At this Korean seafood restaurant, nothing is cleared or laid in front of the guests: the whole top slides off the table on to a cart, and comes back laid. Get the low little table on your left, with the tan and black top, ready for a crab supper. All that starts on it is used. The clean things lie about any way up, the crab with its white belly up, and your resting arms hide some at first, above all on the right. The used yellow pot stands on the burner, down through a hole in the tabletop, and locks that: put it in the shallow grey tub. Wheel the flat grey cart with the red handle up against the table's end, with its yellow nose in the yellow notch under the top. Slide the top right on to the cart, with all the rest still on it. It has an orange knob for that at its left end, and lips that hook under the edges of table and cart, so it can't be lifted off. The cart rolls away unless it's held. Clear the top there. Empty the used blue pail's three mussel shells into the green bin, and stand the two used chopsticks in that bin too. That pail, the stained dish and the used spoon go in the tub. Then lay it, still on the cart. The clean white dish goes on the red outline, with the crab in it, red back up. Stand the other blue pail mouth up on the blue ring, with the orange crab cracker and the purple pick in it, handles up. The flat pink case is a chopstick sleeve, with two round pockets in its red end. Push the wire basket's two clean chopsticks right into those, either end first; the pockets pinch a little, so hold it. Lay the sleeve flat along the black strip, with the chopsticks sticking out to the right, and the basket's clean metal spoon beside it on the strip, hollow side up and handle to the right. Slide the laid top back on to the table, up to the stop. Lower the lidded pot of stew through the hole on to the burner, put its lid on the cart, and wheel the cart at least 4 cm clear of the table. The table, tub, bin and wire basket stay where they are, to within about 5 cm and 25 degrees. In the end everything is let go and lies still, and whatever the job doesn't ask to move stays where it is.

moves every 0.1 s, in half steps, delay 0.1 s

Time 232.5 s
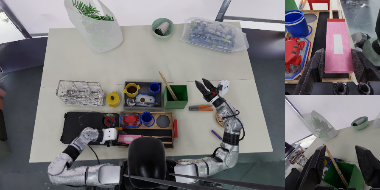C569 R562716353452511587579549537047e580723270 L480754293588547499499501400040e420714257

R559470522507532496500 L500506494
R571470523505538496500 L499504496
R583468521506546500500
R588470516505548503500
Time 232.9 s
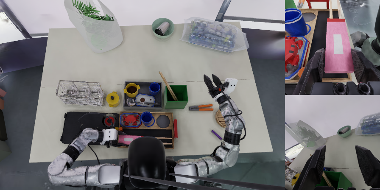C569 R573714357472511595586547520047e580722271 L480755292588548499498500400040e420714256

R589470511504548505500
R590476507500546508500
R587478505501546510500
R588478503503546510500
